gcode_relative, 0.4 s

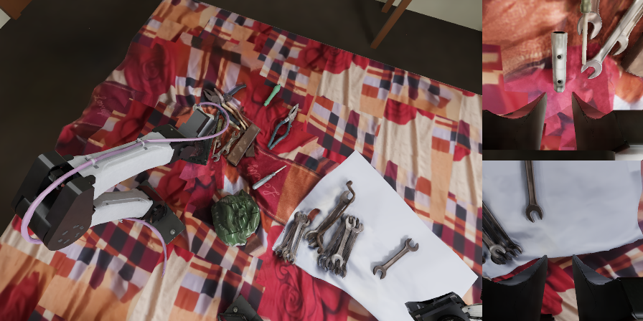R 336 -416 146, 40 -6 -91, -17 -98 -1, 32. L 217 272 30, 28 19 -94, 54 -84 0, 32. Camera 155 4 756, 21 22 -95, 73 -68 0

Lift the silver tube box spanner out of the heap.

T1 G91 G1 X0.0 Y0.0 Z0.0 A0.0 B0.0 C0.0 S32.2
T2 G91 G1 X5.3 Y3.3 Z-17.8 A0.0 B0.0 C-0.4 S33.4
